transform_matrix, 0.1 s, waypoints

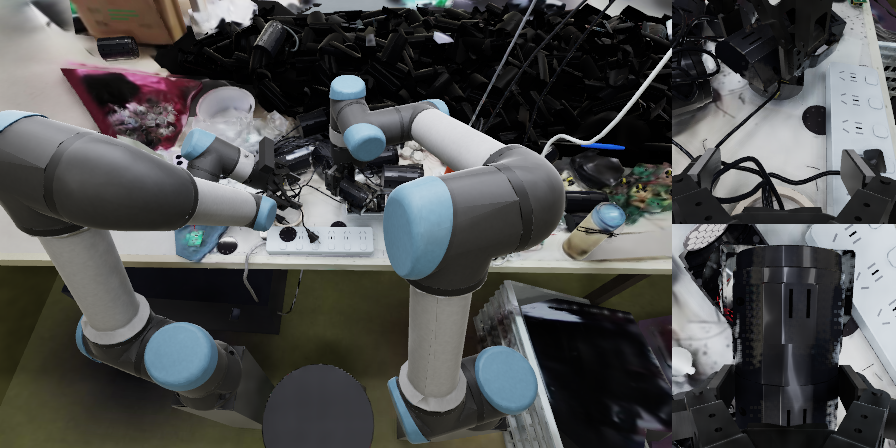R 490 22 96, -16 -1 -99, -85 52 14, 68. L 448 140 104, 7 -74 -67, -98 -17 8, 82. Camera -148 14 987, 50 2 -87, 7 -100 2
right matrix: -0.508 -0.846 -0.165 0.490 -0.857 0.516 -0.007 0.022 0.091 0.137 -0.986 0.096; gripper: 0.068
left matrix: 0.176 -0.982 0.072 0.448 -0.654 -0.171 -0.737 0.140 0.736 0.083 -0.672 0.104; gripper: 0.082

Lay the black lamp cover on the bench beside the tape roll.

right matrix: -0.914 -0.397 -0.087 0.498 -0.401 0.916 0.026 0.063 0.069 0.059 -0.996 0.086; gripper: 0.052
left matrix: 0.178 -0.980 0.086 0.434 -0.663 -0.184 -0.726 0.209 0.727 0.072 -0.683 0.144
